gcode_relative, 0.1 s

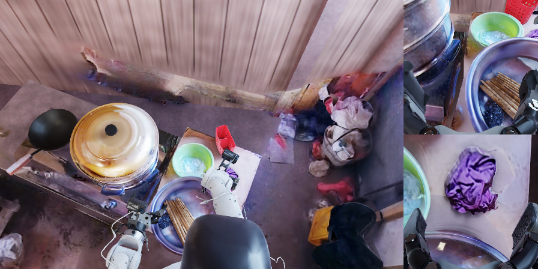R 516 -53 104, 43 -18 -88, -39 -92 0, 119. L 351 242 208, 95 -16 -28, -17 -99 -3, 120. Camera 65 33 1341, 47 3 -88, 11 -99 2

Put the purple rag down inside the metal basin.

T1 G91 G1 X2.0 Y-1.4 Z-16.1 A0.6 B2.1 C-0.1 S119.8
